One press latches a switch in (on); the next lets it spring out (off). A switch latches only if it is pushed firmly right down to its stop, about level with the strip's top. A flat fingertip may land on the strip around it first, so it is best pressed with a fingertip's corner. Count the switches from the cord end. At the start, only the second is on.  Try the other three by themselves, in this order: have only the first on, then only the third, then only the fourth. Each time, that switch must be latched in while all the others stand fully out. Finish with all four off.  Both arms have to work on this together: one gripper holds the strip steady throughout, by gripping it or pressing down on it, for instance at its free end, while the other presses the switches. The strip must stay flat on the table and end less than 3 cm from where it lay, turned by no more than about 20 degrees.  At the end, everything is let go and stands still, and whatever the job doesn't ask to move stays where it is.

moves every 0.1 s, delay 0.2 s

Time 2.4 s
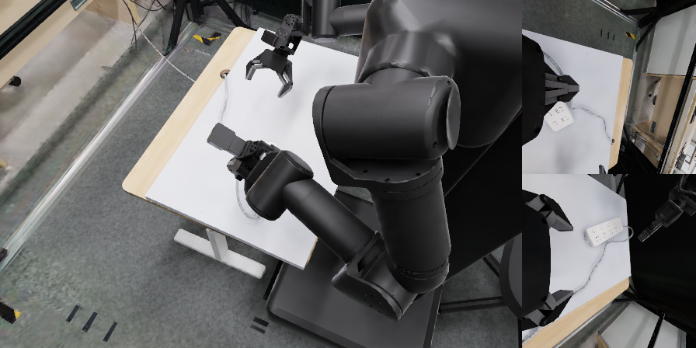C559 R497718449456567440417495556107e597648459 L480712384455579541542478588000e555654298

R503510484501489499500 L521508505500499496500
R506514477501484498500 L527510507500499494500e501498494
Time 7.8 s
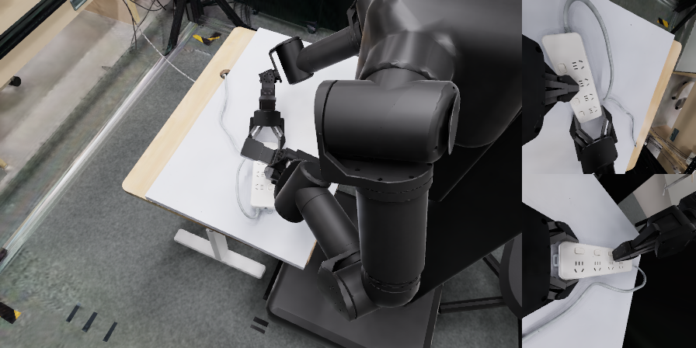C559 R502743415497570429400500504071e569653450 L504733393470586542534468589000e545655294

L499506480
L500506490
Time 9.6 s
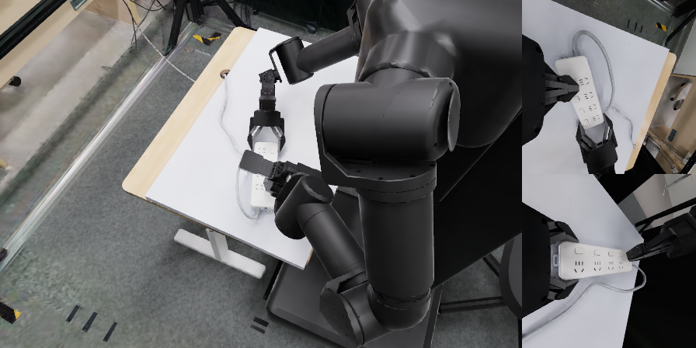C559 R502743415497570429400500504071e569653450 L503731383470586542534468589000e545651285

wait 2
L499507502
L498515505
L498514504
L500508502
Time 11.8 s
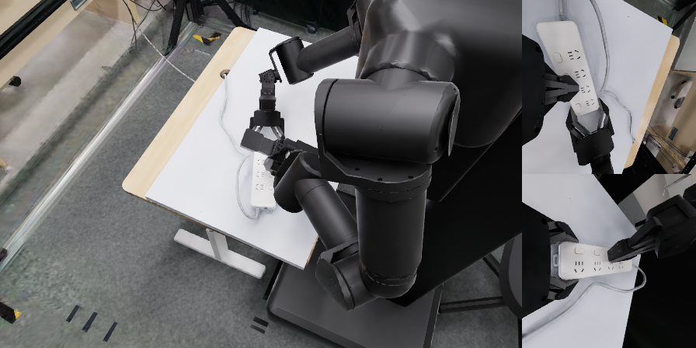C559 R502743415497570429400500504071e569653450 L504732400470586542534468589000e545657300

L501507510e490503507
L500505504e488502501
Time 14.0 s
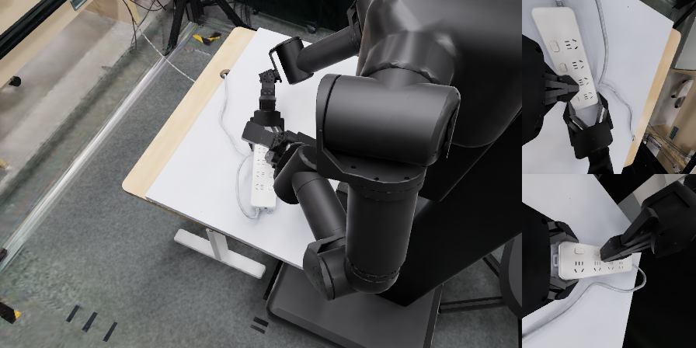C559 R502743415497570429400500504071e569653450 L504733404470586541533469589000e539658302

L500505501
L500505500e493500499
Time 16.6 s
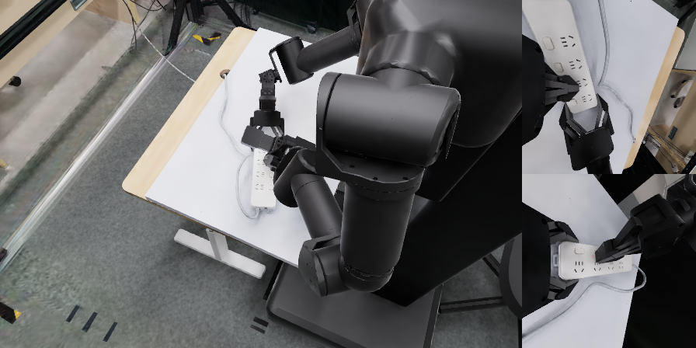C559 R502743415497570429400500504071e569653450 L503736405469585543533468589000e536658302

L503497498
L502486502
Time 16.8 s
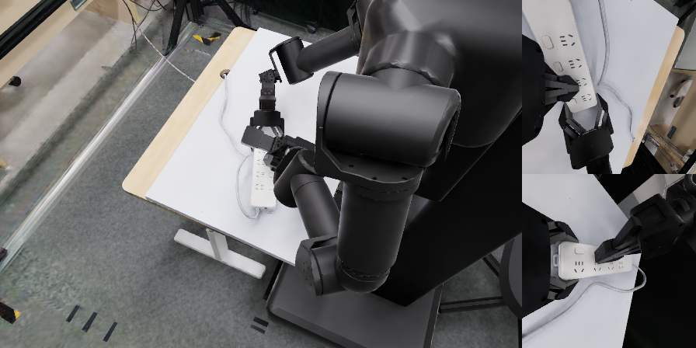C559 R502743415497570429400500504071e569653450 L503736405469585543533467588000e535658302

L501487517
L500493530
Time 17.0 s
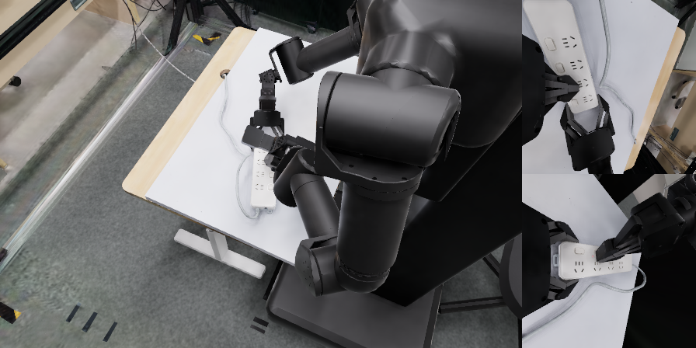C559 R502743415497570429400500504071e569653450 L504735404470586541533469589000e535659303

L501502527
L501507519
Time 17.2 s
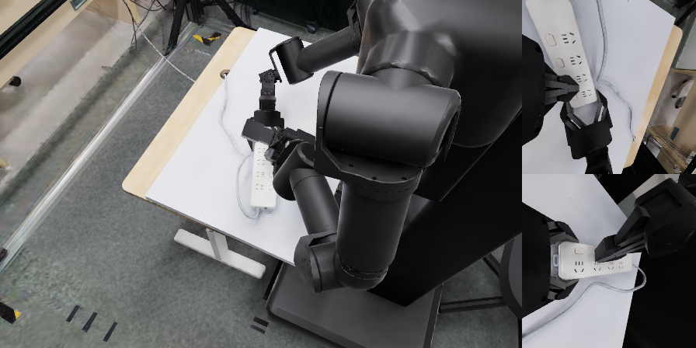C559 R502743415497570429400500504071e569653450 L504732408470586541533469589000e535659305

L501508509
L500506504e490500503
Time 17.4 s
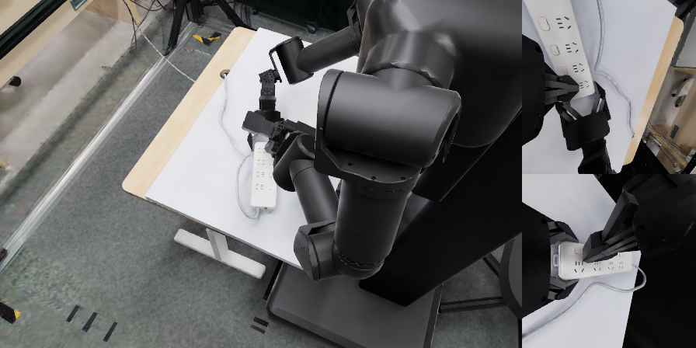C559 R502743415497570429400500504071e569653450 L504733413470586541533469589000e535660310

L500506500e489500500
L499506498
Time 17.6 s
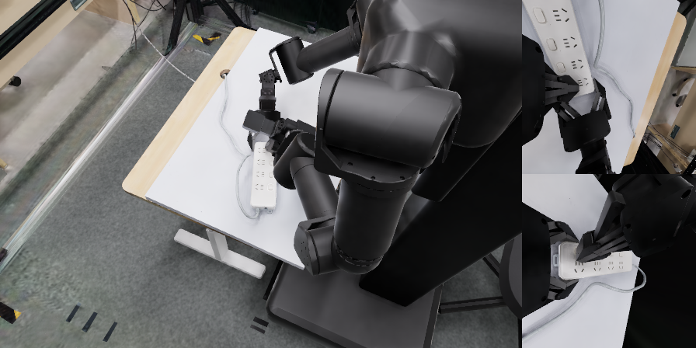C559 R502743415497570429400500504071e569653450 L505734415470586541533468589000e534660312

L501506498
L501509496
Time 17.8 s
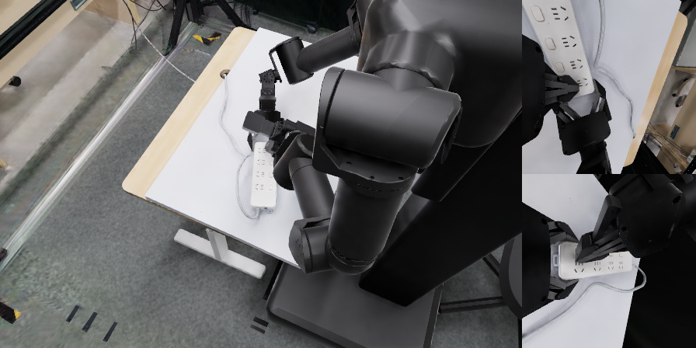C559 R502743415497570429400500504071e569653450 L504735415470586542533468589000e532660311

L502510495
L502512493
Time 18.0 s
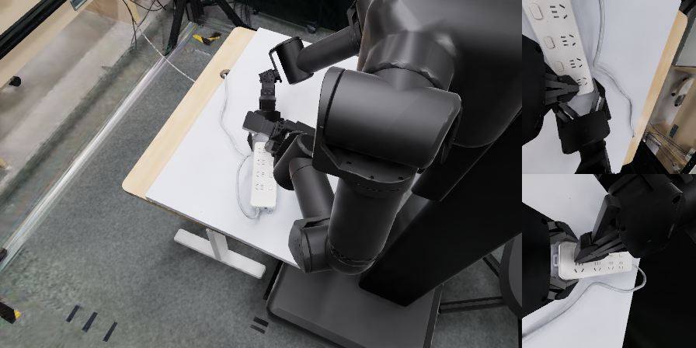C559 R502743415497570429400500504071e569653450 L504735415470585543533467589000e532660312

L502510493e493500498
L503509493e493499498
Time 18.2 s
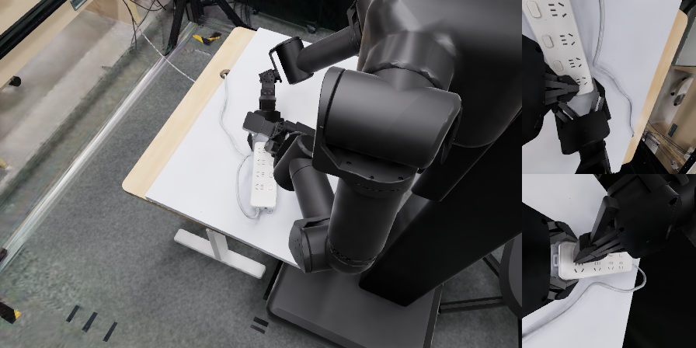C559 R502743415497570429400500504071e569653450 L504736416470585543533467588000e532660312

L503494493
L503479493
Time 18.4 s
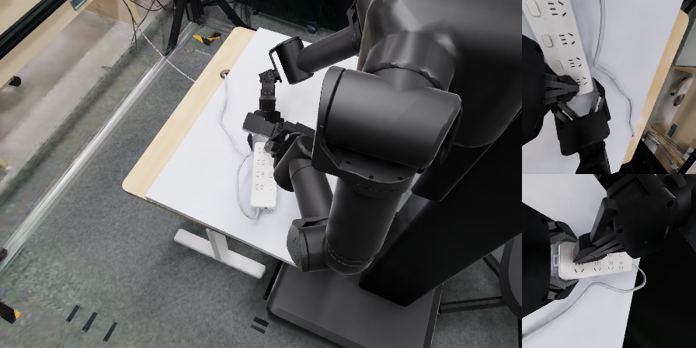C559 R502743415497570429400500504071e569653450 L504736416469585543533467588000e531660311

L501481500
L500492503
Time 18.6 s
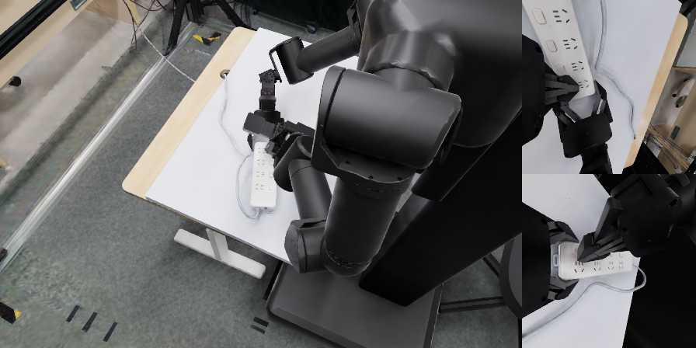C559 R502743415497570429400500504071e569653450 L505734413470586541533469589000e530660310

hold
hold
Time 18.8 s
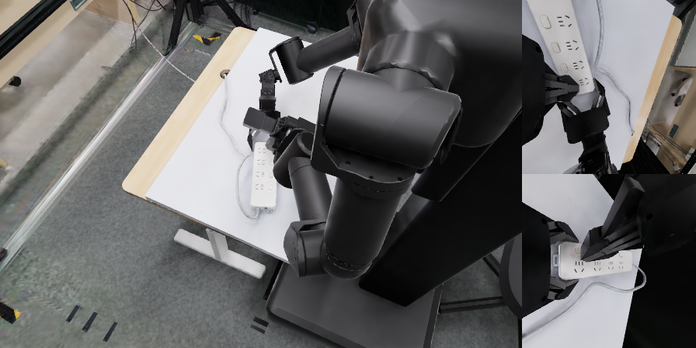C559 R502743415497570429400500504071e569653450 L505731414470586541533469589000e530660309

L499507502
L498514504
L498513503
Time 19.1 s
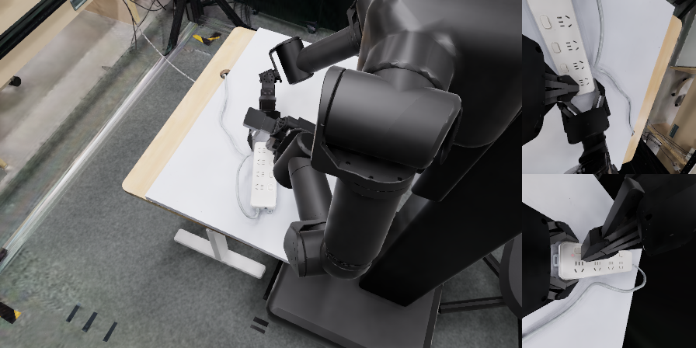C559 R502743415497570429400500504071e569653450 L505731414470586541533469589000e530660309

L499509501
L500507499
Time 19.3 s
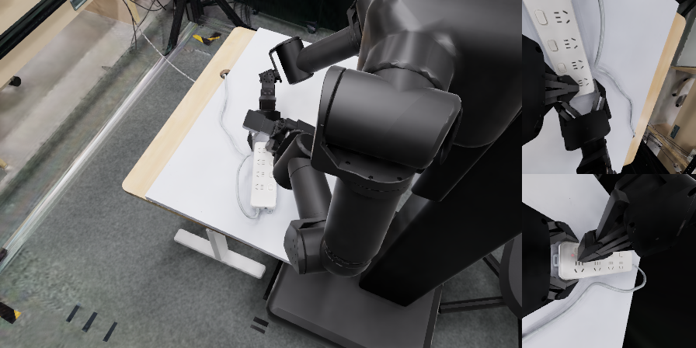C559 R502743415497570429400500504071e569653450 L505734414470586541533469589000e530660310

L501507498
L501508498e493499499
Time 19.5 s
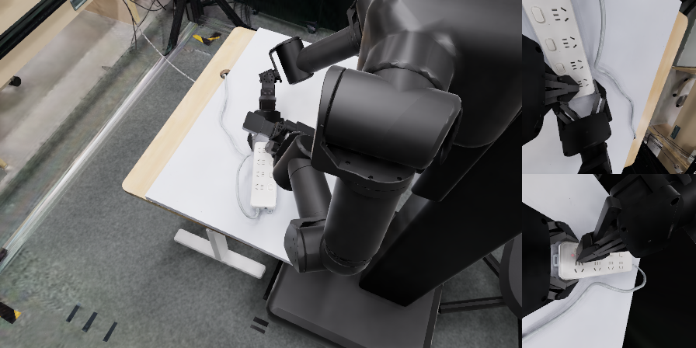C559 R502743415497570429400500504071e569653450 L504735414470586541533469589000e530660311

L502509496e492499499
L502509495
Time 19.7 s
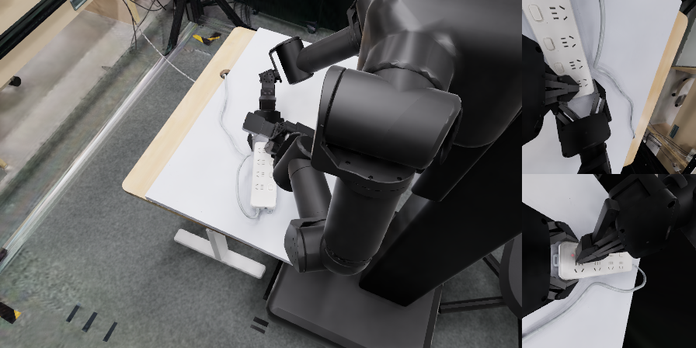C559 R502743415497570429400500504071e569653450 L504736415470585542533468589000e530660311

L502509494
L503494493
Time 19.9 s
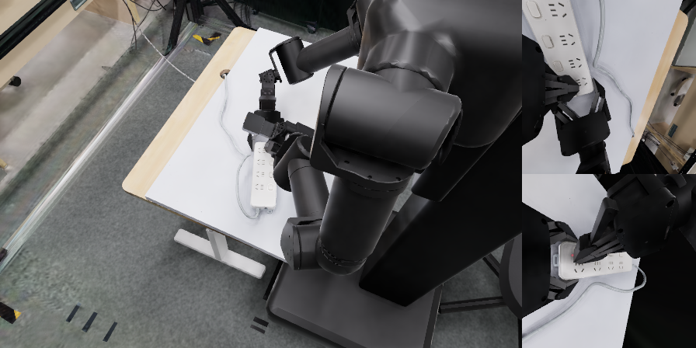C559 R502743415497570429400500504071e569653450 L504736415469585543533467588000e528660311

L503479493
L501481499
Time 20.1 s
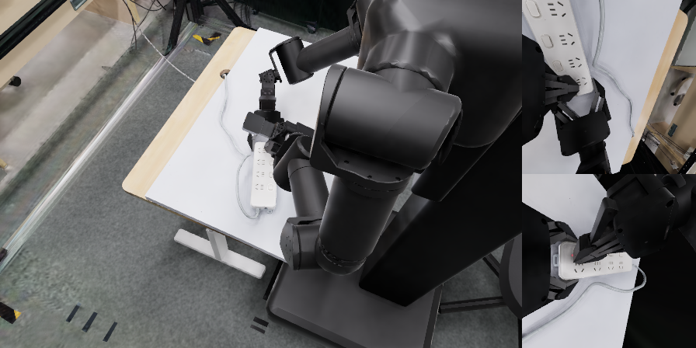C559 R502743415497570429400500504071e569653450 L505736414470586541533469589000e528660310

L500492503
hold
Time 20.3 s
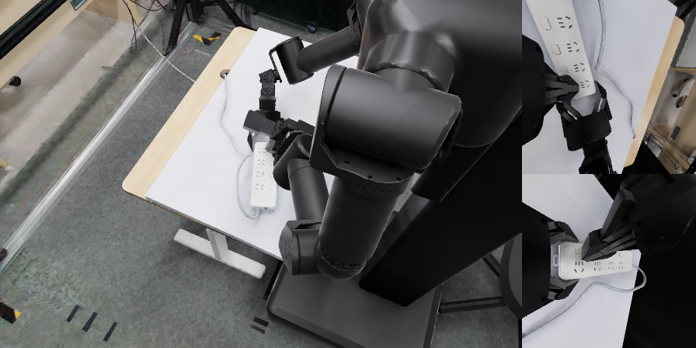C559 R502743415497570429400500504071e569653450 L505732413470586541533469589000e528660309

hold
hold
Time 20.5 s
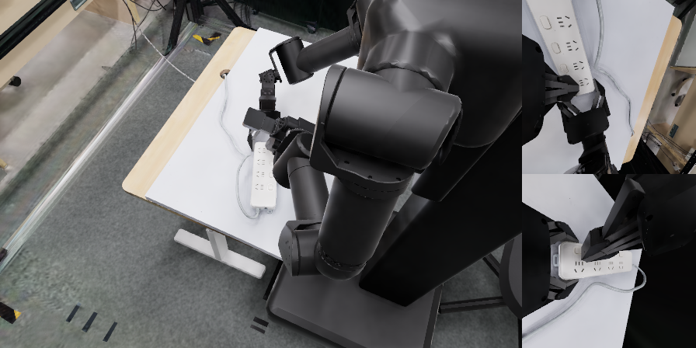C559 R502743415497570429400500504071e569653450 L505731414470586541533469589000e528659309

R500500500500500500530 L501494498
R500499501500500500530 L503487496
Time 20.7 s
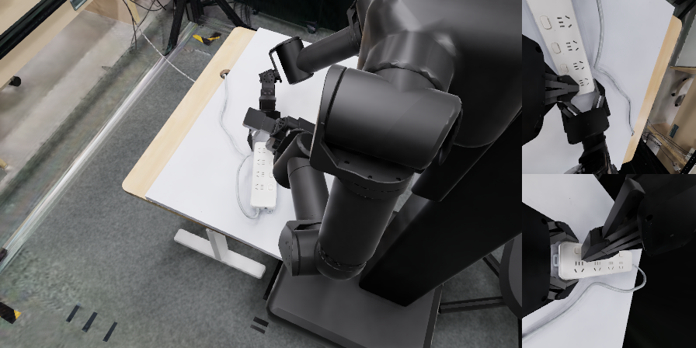C559 R502743415497570429400500504071e569653450 L505731414470586541533469589000e528659308

R500494504500500500523 L505481494
R500489507500500500507 L506479493
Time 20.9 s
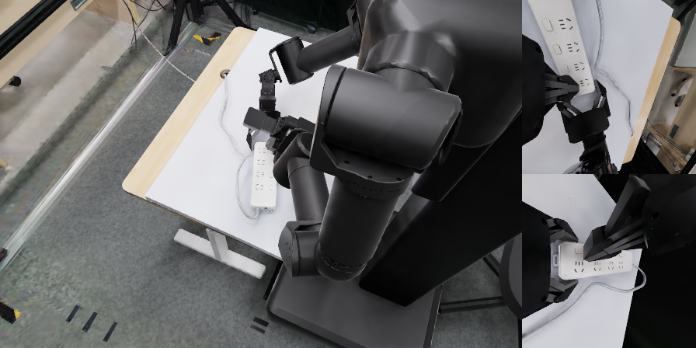C559 R502743415497570429400500504085e569653450 L505729413470586541533469589000e528659308

R500480513 L506478493
R501473516 L506477493
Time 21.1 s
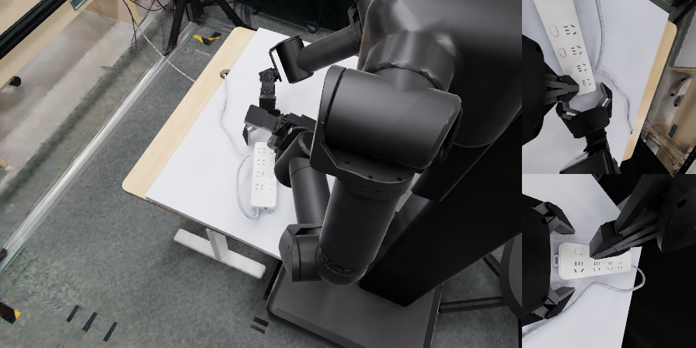C559 R502741415497570429400500504100e570653451 L506725411470586541533469589000e528659305

R500471518 L505479494
R500471518 L505481494
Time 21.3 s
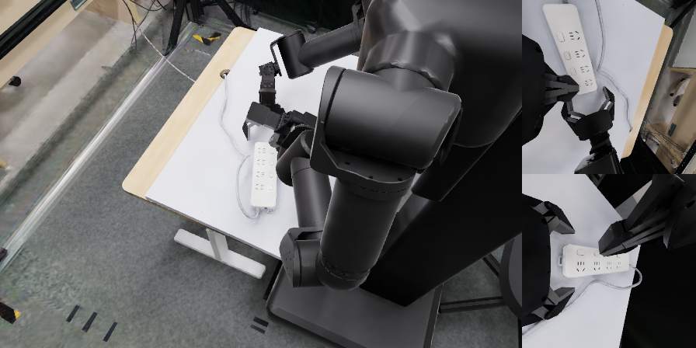C559 R502736418497570429400500504100e573653453 L508721410470586541533469589000e528658303

R500483511 L503489497
R500495504 L501497500
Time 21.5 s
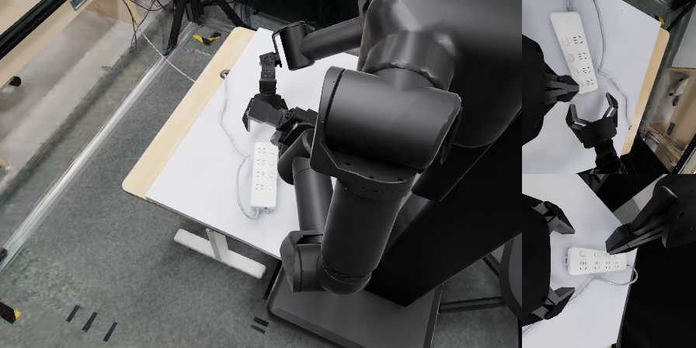C559 R502729422497570429400500504100e577652456 L509715408470586541533469589000e528658301

hold
hold
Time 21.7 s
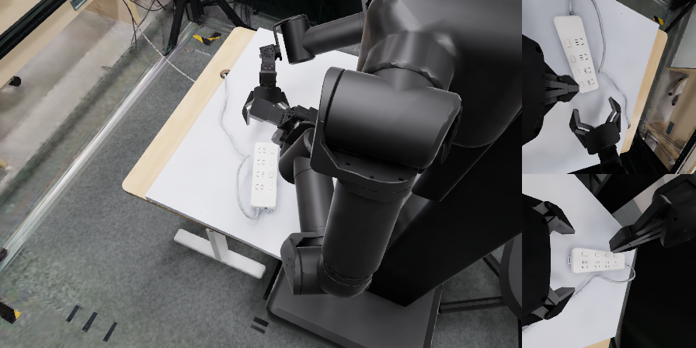C559 R502728423497570429400500504100e578651457 L509715408470586541533469589000e528658300

hold
hold
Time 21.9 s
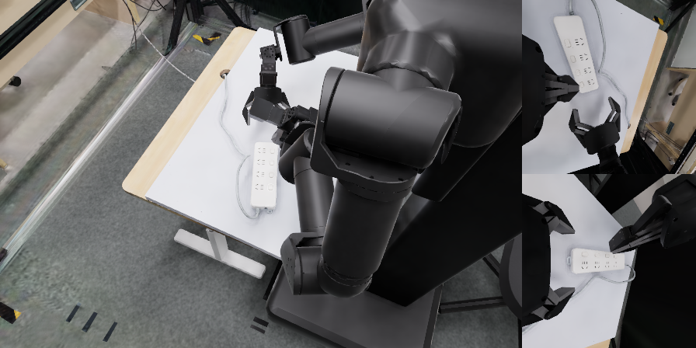C559 R502728423497570429400500504100e579651457 L509715408470586541533469589000e528658300

hold
hold
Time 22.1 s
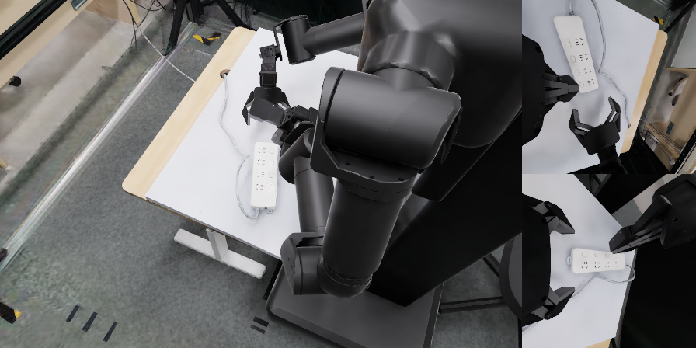C559 R502728423497570429400500504100e579651457 L509715408470586541533469589000e528658300

hold
hold
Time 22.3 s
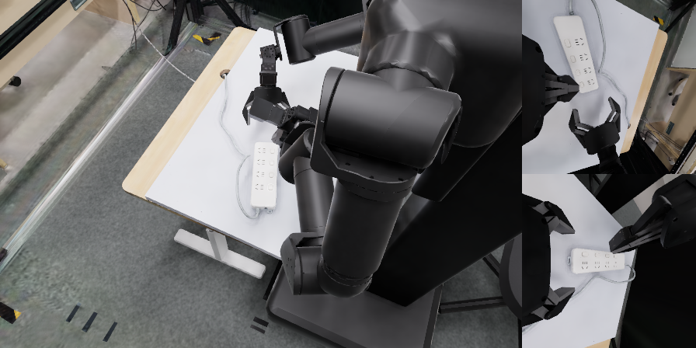C559 R502728423497570429400500504100e579651457 L509715408470586541533469589000e528658300

hold
hold
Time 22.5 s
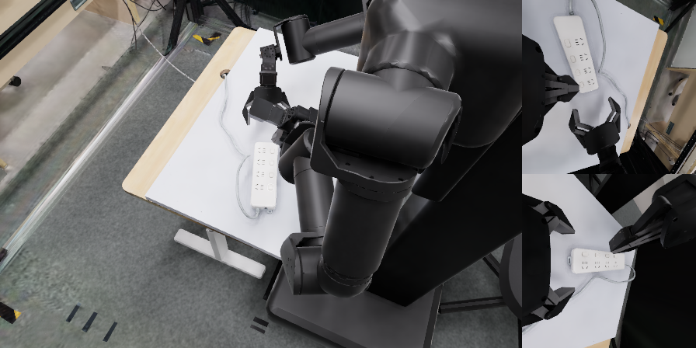C559 R502728423497570429400500504100e579651457 L509715408470586541533469589000e528658300

hold
hold
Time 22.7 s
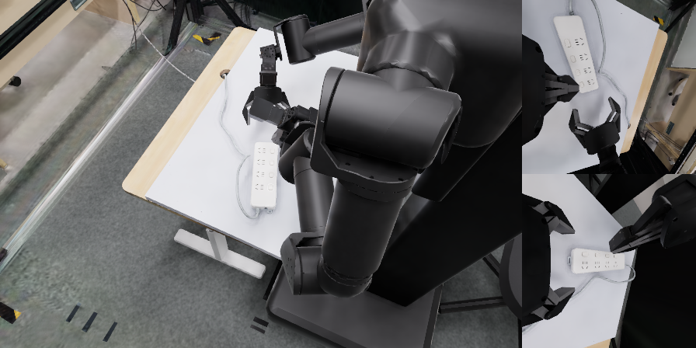C559 R502728423497570429400500504100e579651457 L509715408470586541533469589000e528658300

hold
hold
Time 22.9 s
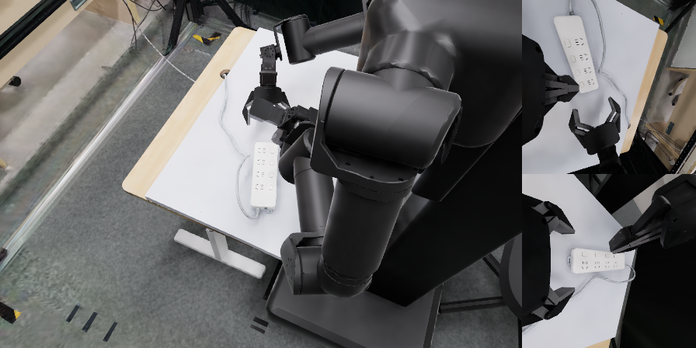C559 R502728423497570429400500504100e579651457 L509715408470586541533469589000e528658300

done
